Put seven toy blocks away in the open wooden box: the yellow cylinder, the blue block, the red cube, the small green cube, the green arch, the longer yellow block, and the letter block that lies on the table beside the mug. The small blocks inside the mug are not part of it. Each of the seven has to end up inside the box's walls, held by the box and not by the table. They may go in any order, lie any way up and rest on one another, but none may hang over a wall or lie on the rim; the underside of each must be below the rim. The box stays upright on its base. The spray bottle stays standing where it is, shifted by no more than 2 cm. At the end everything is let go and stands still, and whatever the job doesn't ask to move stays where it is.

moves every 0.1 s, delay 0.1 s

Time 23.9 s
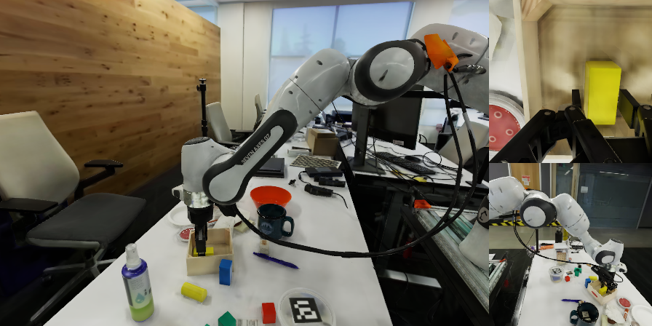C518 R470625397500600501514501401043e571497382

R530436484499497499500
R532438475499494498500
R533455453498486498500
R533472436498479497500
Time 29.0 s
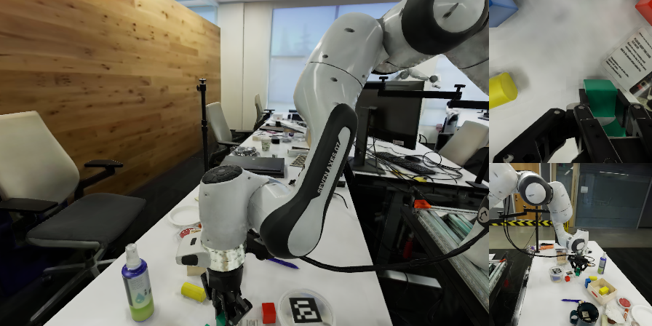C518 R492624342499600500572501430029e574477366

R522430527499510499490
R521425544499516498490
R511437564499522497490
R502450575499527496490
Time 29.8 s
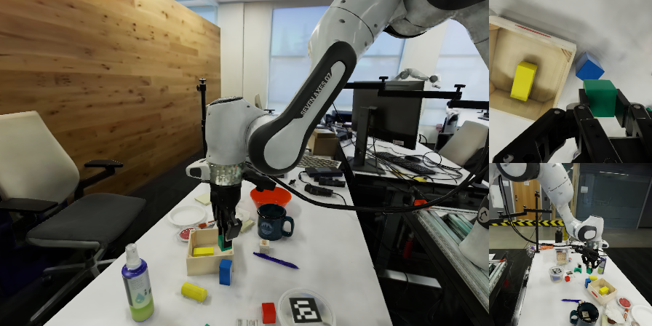C518 R490597378498600503541503409029e586461376

R488516557497524498490
R487529542496520498490
R489533521496513497490
R490532506496508497490
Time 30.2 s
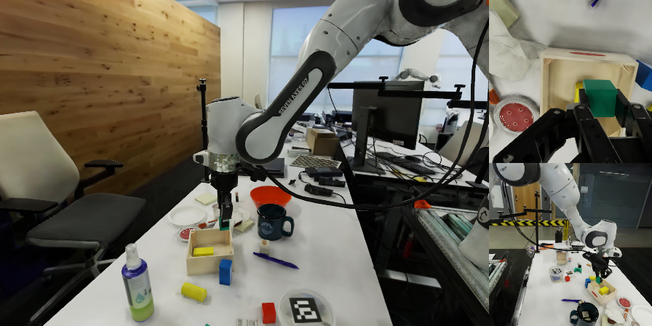C518 R488598397498600504521504402029e585465382

R492521498496505498490
R494510495497504498490
R495502495497503499490
R497499495497503499490
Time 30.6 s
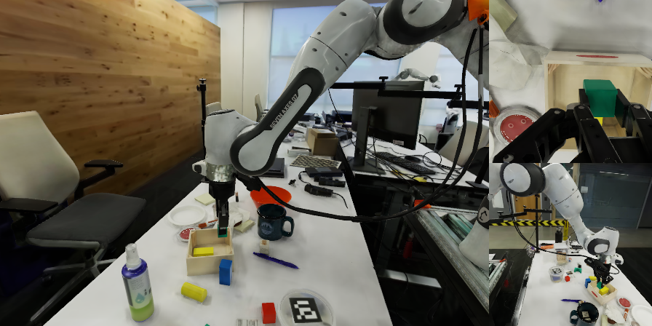C518 R486607400499600503516503401029e581471384

R499499495497502499490
R500500495497502498490
R500500495497502498490
R500500495497502498490
R501500494497502498490
R501501494497502498490
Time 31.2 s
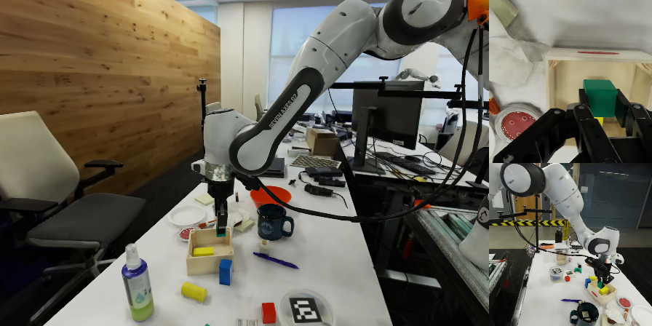C518 R485606400499600503516503401029e581472384

R500501495497502499490
R500501495498502499490
R500501496498502499490
R500501496498502499490
R500501496498502499490
R500501496
R500501496
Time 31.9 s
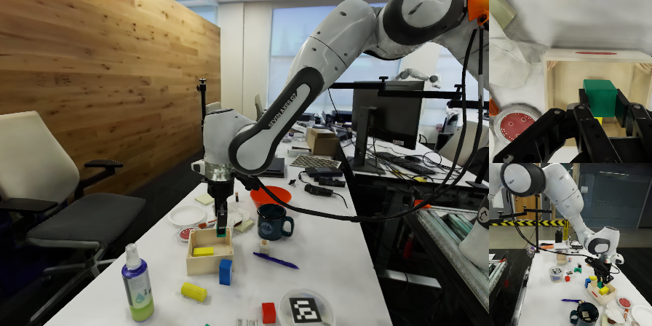C518 R485606400499600502515502401029e581472383

R500501497
R500500498
hold
hold
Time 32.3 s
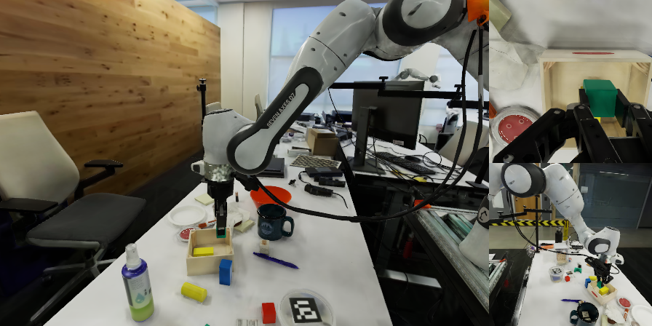C518 R485606399500600501514501401029e581472383

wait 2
R499505499
R497511500
R495520500
R494527501500501500490
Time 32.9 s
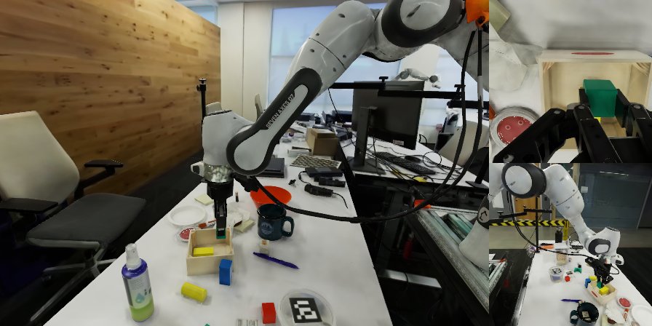C518 R485608399500600500514500401029e580473384

R494532502
R494534503
R494533504
R495531504
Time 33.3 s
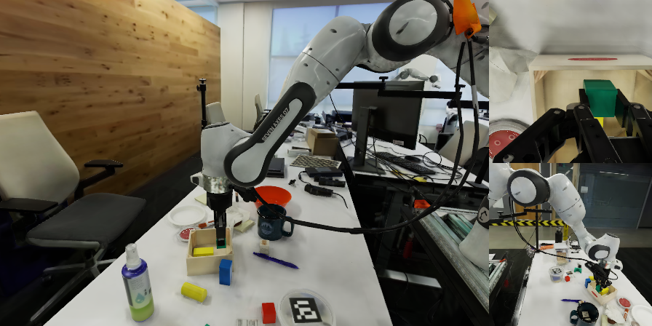C518 R485616398502600499513499401029e577479384

R496524504
R497518504
R497510504
R498504504
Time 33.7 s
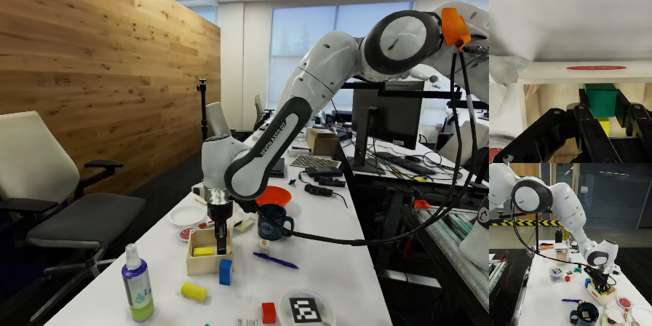C518 R485623398502600498512498401029e575484385

R497501505502499502514
R497500505502499502514
R498500505502499502514
R498500505502499502509
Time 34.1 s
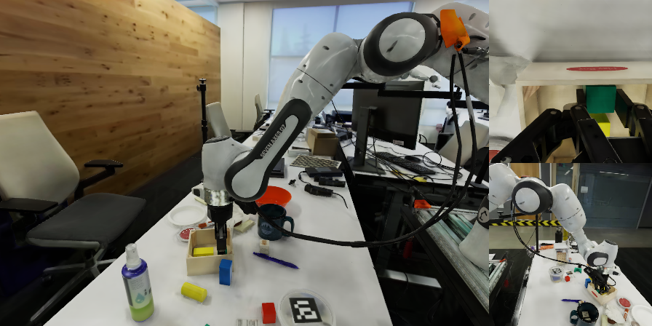C518 R485624398502600498512498401039e575485385

R498500504
R498500504
R498500504
R498500504
R498500504
R499500504
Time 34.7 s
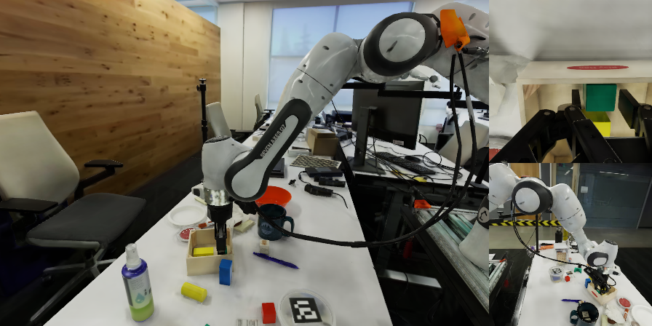C518 R485624398502600498512498401044e575485385

R501501503
R506486501
R511471499
R519453497
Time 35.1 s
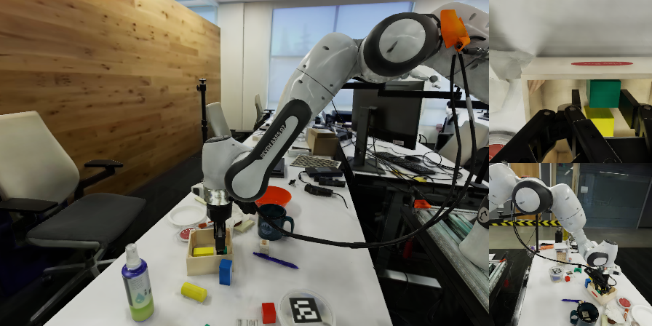C518 R484624399500600500512500401044e576484384

R526438495
R525438491500500498500
R523444488500501496500
R528461469500502490500
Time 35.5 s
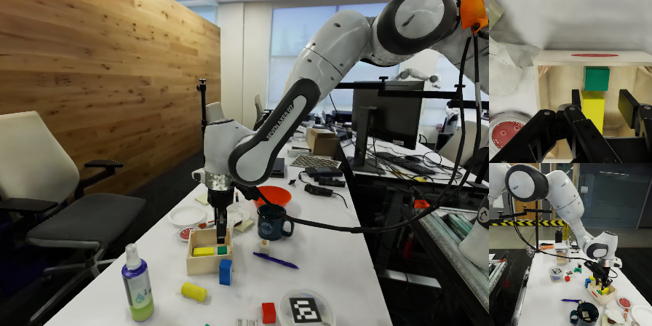C518 R485612399498600501513501401044e579476383

R533477452500503485500
R543488431500504480508
R550493419501505477508
R555494414502505476506
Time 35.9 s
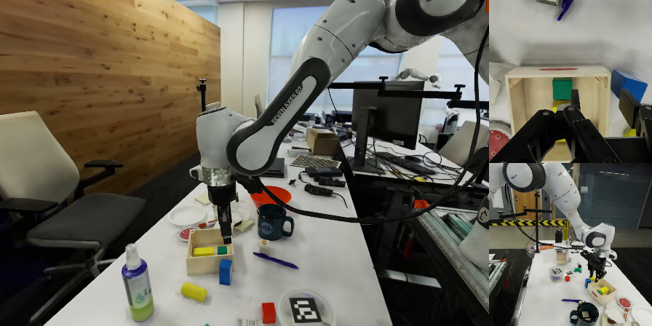C518 R492604385512599502511501401048e580469376

R557492415502505475500
R551499423501505477500
R544507432500505479500
R529512453499505485500
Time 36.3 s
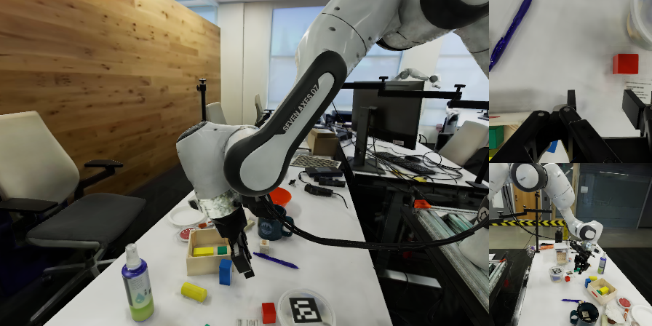C518 R506605362533594504508501400052e579468366

R516517470499504489500
R507512486498504493500
R503506493498503495500
R501500496498503496500
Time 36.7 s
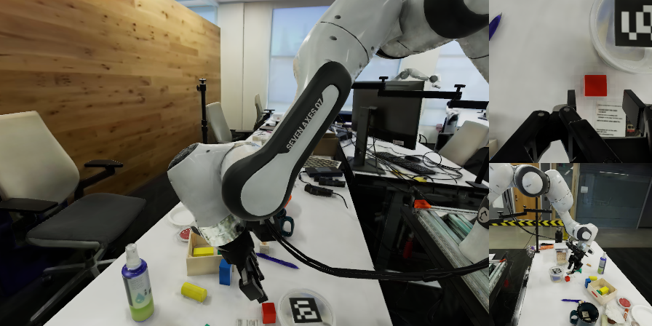C518 R513610350544590505507502400052e576473361

R501496496498503497500
R502495496498503497500
R503495496498502497500
R503495496498502497500
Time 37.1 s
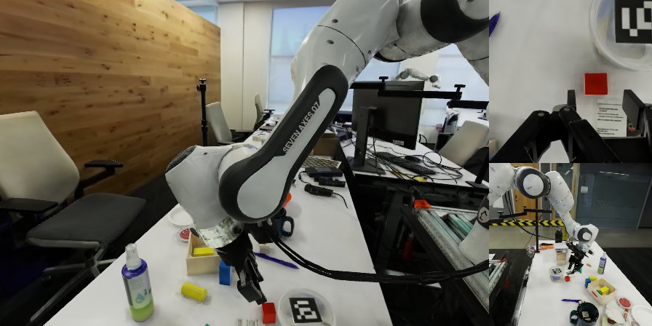C518 R512611350544590505506502400052e575474362

R503496496498502497500
R503496496498502497500
R504496496498502497500
R504496496498502497500
R504496496498502497500
R504496496498502497500
R504496496498502497500
R502497496498502498500
R501498497
R500499498
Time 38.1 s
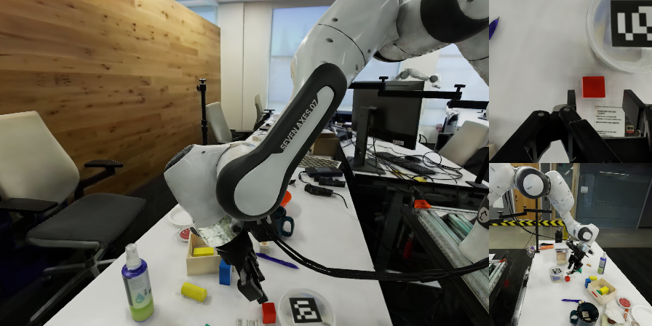C518 R513610349546589503505501400052e575474362

hold
hold
R501500498
R501501498
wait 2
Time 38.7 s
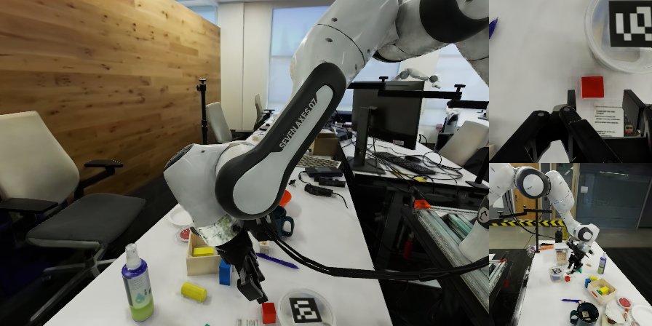C518 R513610349546589503504501400052e575474362

hold
hold
hold
hold
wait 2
